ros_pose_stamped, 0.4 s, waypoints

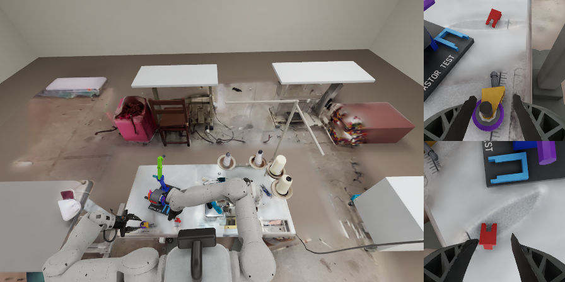R 326 176 94, 5 22 -97, 87 -50 -7, 39. L 283 394 72, 12 -68 -72, -99 -14 -2, 45. Camera -71 -56 1216, 66 -2 -75, -5 -100 -2
right_pose: {position: {x: 0.3256, y: 0.1761, z: 0.0936}, orientation: {x: -0.862, y: -0.495, z: -0.077, w: 0.082}}
right_gripper: {position: 0.0394}
left_pose: {position: {x: 0.2833, y: 0.3936, z: 0.0717}, orientation: {x: 0.699, y: -0.610, z: 0.288, w: 0.235}}
left_gripper: {position: 0.0446}

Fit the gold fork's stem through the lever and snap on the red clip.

right_pose: {position: {x: 0.3002, y: 0.1645, z: 0.0722}, orientation: {x: -0.861, y: -0.505, z: -0.047, w: 0.026}}
right_gripper: {position: 0.0406}
left_pose: {position: {x: 0.2815, y: 0.4001, z: 0.0650}, orientation: {x: 0.704, y: -0.599, z: 0.292, w: 0.245}}
left_gripper: {position: 0.0458}
